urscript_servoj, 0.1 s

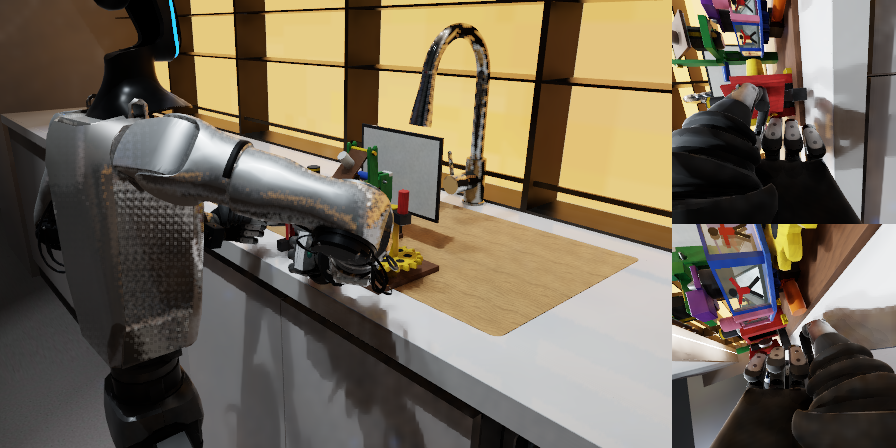R joints -55 -59 92 -4 -99 19 -34, 287 -25 20, 72 37 -59, 39 -92 -11, 0, tips -2 -88 137, -2 -104 137, 3 -82 91, 19 -84 92, 32 -91 85. L joints 8 42 -35 -41 -28 22 58, 280 98 65, 72 -69 1, 68 70 -23, 14, tips -1 88 135, -1 118 138, 6 89 85, 19 95 85, 32 100 78. Camera -221 -670 378, 60 73 -33, 77 -64 0
servoj([-0.9572, -1.0382, 1.6027, -0.0758, -1.7338, 0.3338, -0.5930]) # right
rq_move(255) # right
set_thumb([-0.002, -0.088, 0.137]) # right
set_index([-0.002, -0.104, 0.137]) # right
set_middle([0.003, -0.082, 0.091]) # right
set_ring([0.019, -0.084, 0.092]) # right
set_little([0.032, -0.091, 0.085]) # right
servoj([0.1365, 0.7259, -0.6029, -0.7087, -0.4821, 0.3846, 1.0158]) # left
rq_move(212) # left
set_thumb([-0.001, 0.088, 0.135]) # left
set_index([-0.001, 0.118, 0.138]) # left
set_middle([0.006, 0.089, 0.085]) # left
set_ring([0.019, 0.095, 0.085]) # left
set_little([0.032, 0.100, 0.078]) # left

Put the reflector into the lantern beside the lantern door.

servoj([-0.9578, -1.0372, 1.6031, -0.0757, -1.7336, 0.3353, -0.5932]) # right
rq_move(231) # left
set_thumb([-0.001, 0.088, 0.136]) # left
set_index([-0.001, 0.117, 0.138]) # left
set_ring([0.019, 0.095, 0.084]) # left
